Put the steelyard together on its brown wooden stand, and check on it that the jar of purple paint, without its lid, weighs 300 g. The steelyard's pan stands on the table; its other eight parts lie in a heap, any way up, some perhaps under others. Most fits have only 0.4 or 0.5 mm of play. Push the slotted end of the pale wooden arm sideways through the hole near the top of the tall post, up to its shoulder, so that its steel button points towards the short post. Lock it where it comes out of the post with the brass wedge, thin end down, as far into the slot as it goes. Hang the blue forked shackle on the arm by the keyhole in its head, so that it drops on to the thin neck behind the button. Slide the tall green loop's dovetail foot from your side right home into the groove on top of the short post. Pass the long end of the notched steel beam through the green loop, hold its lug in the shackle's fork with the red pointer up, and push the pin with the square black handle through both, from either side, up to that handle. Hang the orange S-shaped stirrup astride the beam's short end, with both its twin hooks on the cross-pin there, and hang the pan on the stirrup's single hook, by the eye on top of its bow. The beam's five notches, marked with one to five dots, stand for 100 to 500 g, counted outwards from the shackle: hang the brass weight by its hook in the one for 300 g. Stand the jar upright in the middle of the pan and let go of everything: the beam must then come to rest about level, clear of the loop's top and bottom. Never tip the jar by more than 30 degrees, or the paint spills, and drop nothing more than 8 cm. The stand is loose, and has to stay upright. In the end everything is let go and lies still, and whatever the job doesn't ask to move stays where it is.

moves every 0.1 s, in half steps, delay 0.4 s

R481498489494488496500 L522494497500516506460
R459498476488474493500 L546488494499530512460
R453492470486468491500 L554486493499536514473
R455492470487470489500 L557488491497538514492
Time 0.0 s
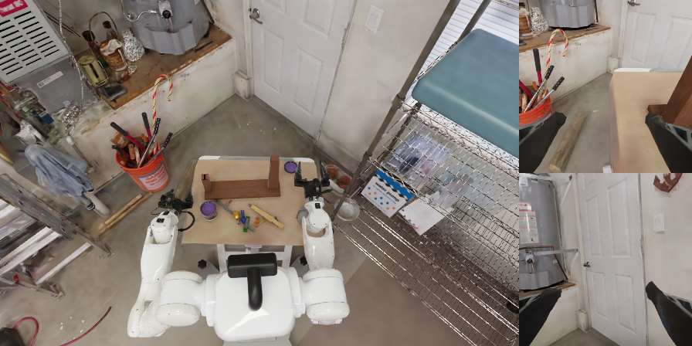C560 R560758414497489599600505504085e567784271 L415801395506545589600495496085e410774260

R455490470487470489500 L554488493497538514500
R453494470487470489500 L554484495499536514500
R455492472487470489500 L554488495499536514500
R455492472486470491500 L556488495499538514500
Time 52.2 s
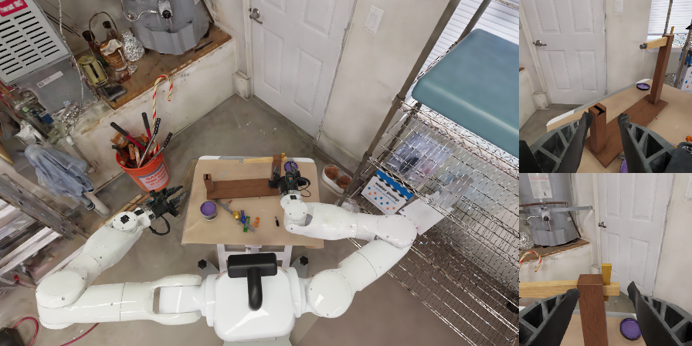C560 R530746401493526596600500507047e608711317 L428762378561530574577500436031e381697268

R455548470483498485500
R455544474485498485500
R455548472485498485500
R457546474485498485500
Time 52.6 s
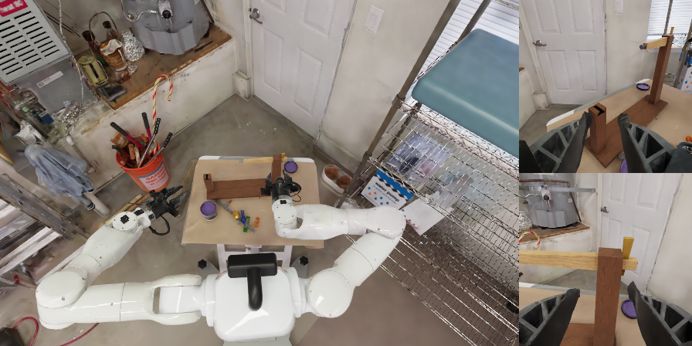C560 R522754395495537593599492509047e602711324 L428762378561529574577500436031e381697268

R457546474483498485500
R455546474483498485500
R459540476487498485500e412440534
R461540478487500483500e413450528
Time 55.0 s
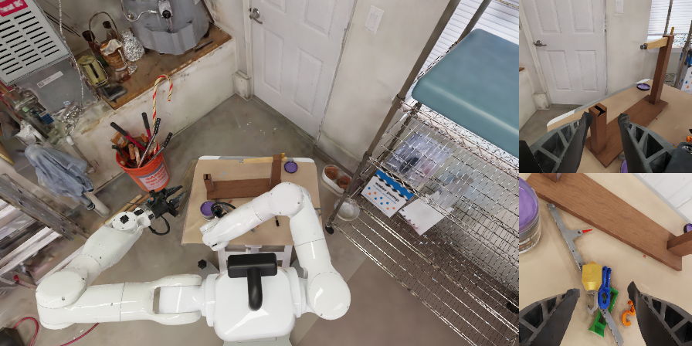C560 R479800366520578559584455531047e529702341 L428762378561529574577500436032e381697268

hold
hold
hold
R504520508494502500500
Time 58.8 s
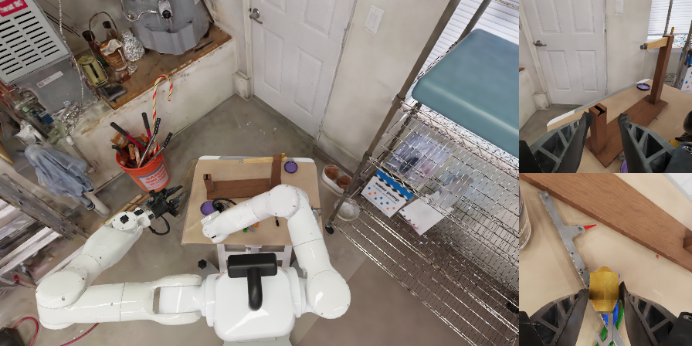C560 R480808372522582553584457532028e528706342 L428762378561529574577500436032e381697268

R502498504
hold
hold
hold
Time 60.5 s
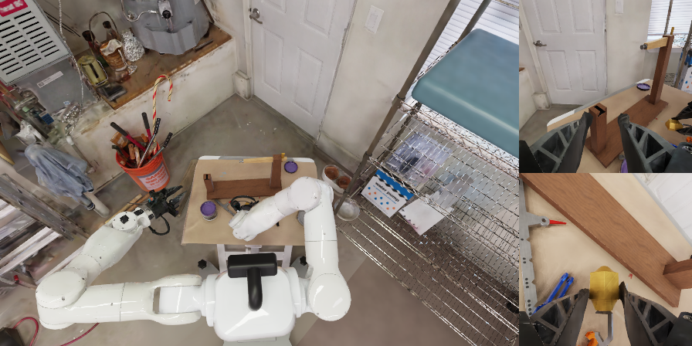C560 R496807381503577564570453553028e546697343 L428762378561529574577500436032e381697268

R520516501500494498490
R506518496
R500522498
R500524498500498500490
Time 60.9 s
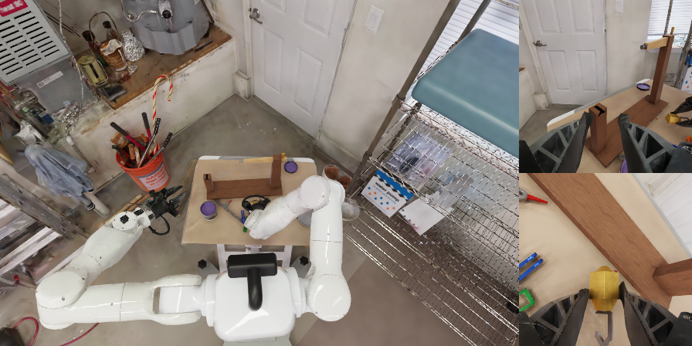C560 R505810385496575566563450560028e553696343 L428762378561529574577500436032e381697268

R500514498
R498512498
R496514498
R496518498
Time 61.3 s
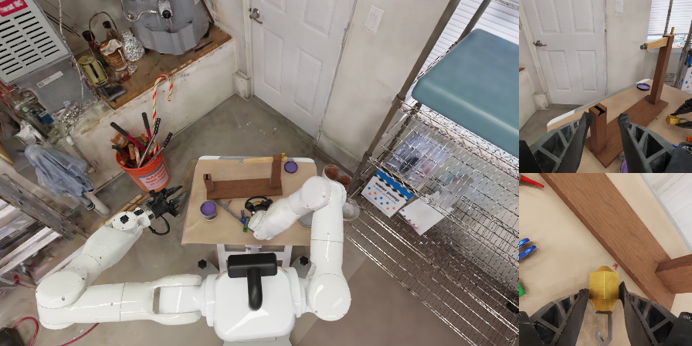C560 R507813385496575566561450561028e554698344 L428762378561529574577500436032e381697268

R496518498
R498512498
R496506498
R496502498
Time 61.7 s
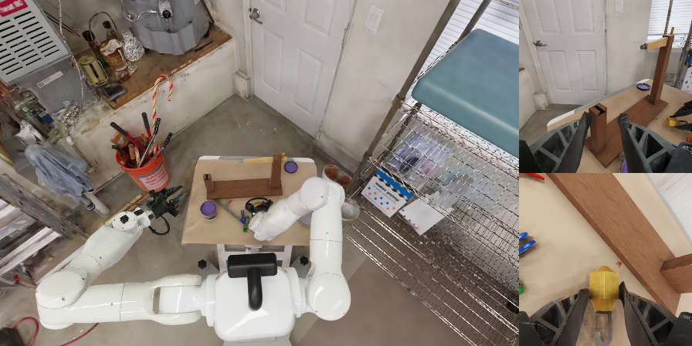C560 R507816385496575566561450561028e553700344 L428762378561529574577500436032e381697268

R496502498
R496502498
R496502498
hold
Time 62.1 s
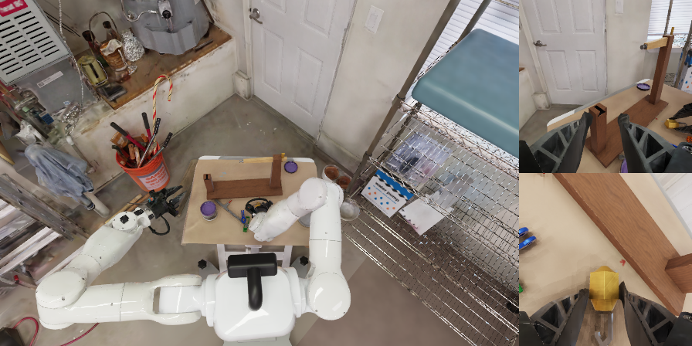C560 R507818385496575566561450561028e553701345 L428762378561529574577500436032e381697268

R498502498500498502514
R500502498500498502513
R502502498500500500511
hold
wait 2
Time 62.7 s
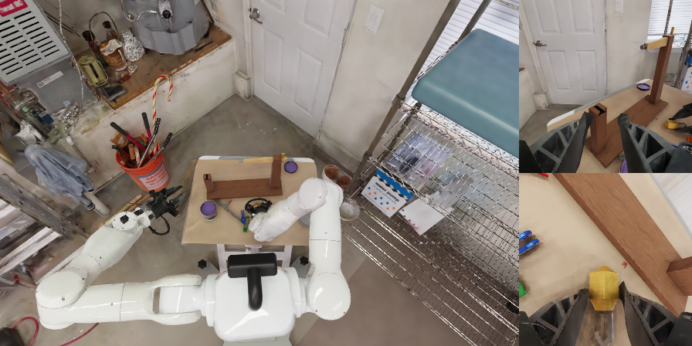C560 R506818385494575566561450561033e553702345 L428762378561529574577500436032e381697268

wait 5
R500480492 L512510499503508512513
R503460482 L526518499507518524513
R503444480 L532522500507522528508
R505442480500498504500 L532520500509522528500
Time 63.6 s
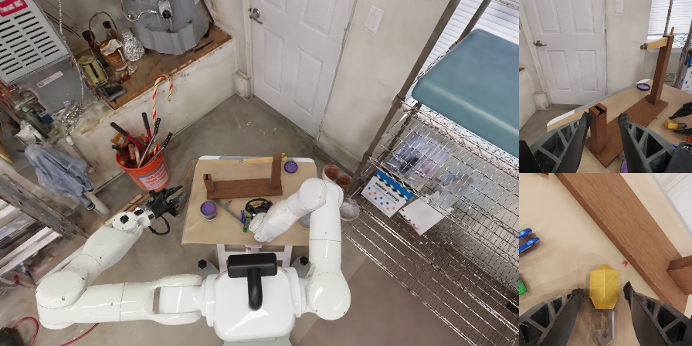C560 R506818385494575566561450561039e553701344 L428762378561529574577500436032e381697268

R512436495501496516500 L530518499509522526500
R520430507503492526500 L530518499507520526500
R524452509503496518500e577474474 L520512499503512516500
R524454509503496518500e582482468 L524510497505514516500
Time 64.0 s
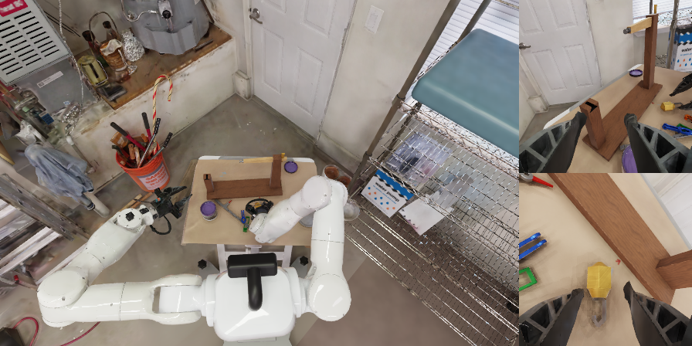C560 R507810382494575566561450562039e556696343 L432766377564537567567516427044e380700269

R521444511503492526500 L528518495505520524500
R523454513503496520500 L524510497503514516500
R525456513503496520500 L524508499505514516500
R523442513503492526500 L528518497507518524500
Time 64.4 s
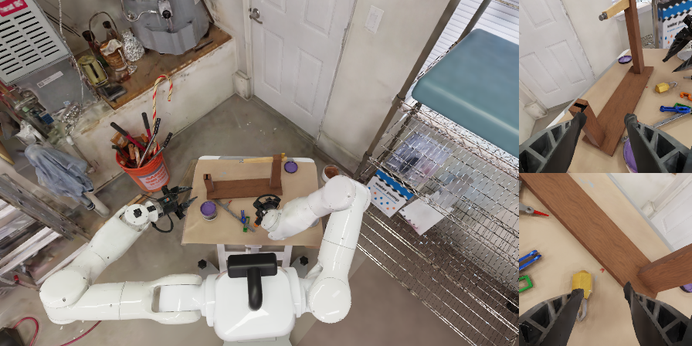C560 R510799382480572567565458564039e570687337 L436769377565545561554530421044e380704270

R525454515503496518500 L526510499505514514500
R523454513503496520500 L526508499505514514500
R523444513505492526500 L526518497505518524500
R525456515505496520500e559510449 L524506499505514516500
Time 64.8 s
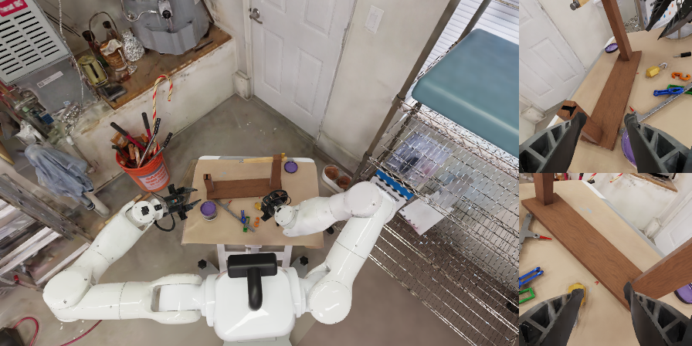C560 R513789384464566566567469567039e585684329 L441773377563554555539540417044e379710271

R525456515503496520500e557518447 L526500503507514514500
R525442517503492526500 L526512499507518522500
R525452521505498518500 L528506499505512514500
R525452519505498520500 L526506499505514516500
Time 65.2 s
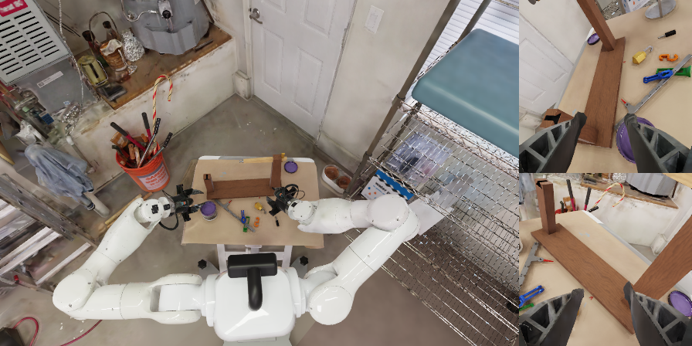C560 R518779387451557566568478570039e598683318 L445776376561562550523546414044e379722272

R525440515503492528500 L528516497507520524500
R529454519503496520500 L526508499505514514500
R527454519505496518500 L526508497505514514500
R525440515505492526500 L526516497507518524500
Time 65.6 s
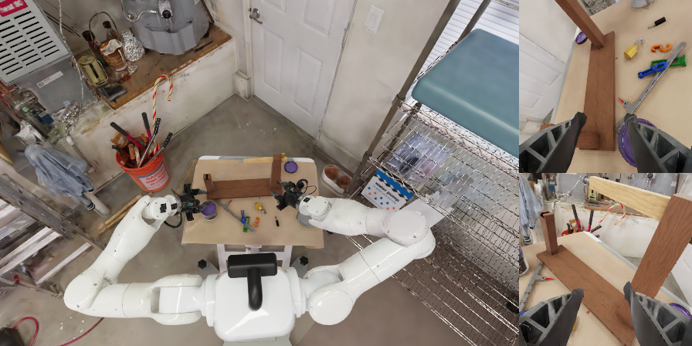C560 R521770389440548564567487573039e607686308 L449778376557568546507552415044e381731275

R525454517503498520500e526534469 L528510497505514516500
R515482513502502506500e513522485 L528508497505516516500
R502496504 L528516497507520526500
L538518496507524528500
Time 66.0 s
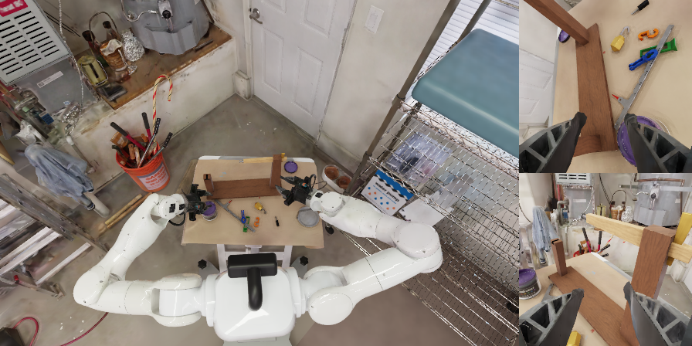C560 R525759391429536560564497577039e613690301 L453781376551575543490555417044e383738279

L538518496507524528500
R502498502 L538518498507524528500
L540518496507524528500
L538518496509524528500
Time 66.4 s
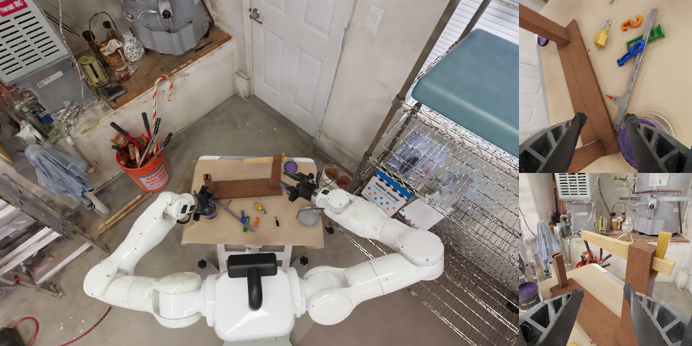C560 R527755392427531561564500577039e616694297 L457785375543581540470555422044e386743286

L538518494509524528500
L538518494507524528500
L538518494507526528500
L536520496507526528500e525488553
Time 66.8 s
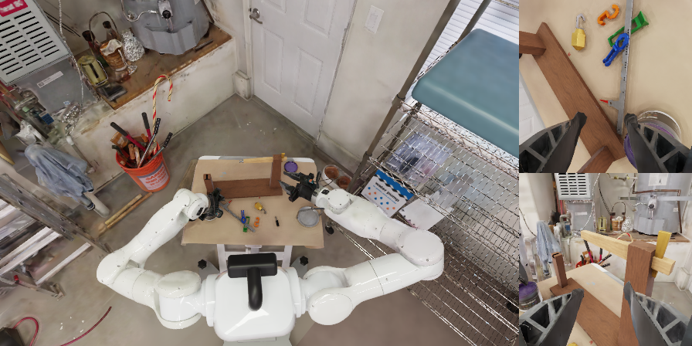C560 R527756392427531561564500577039e616694297 L463789375531587538447549431044e391747295

L536520496507524530500e525480555
L532520498508522532500
L534522496507524530500
L534524496507524528500
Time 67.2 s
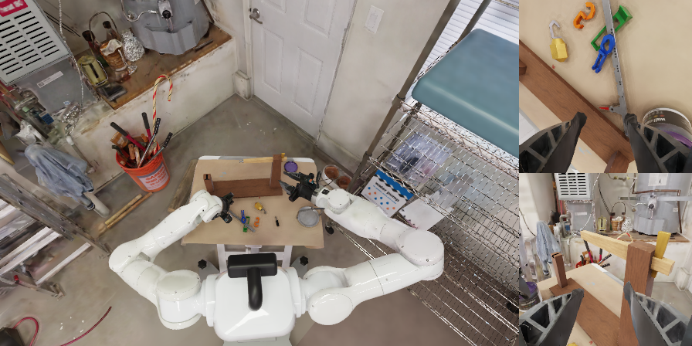C560 R527755392427531561564500577039e616694297 L470793374518590539427539444044e397750304

L534522498507524528500e537476554
L534522496507524530500e539466558
L530518499508524532500
L518514497503514518500
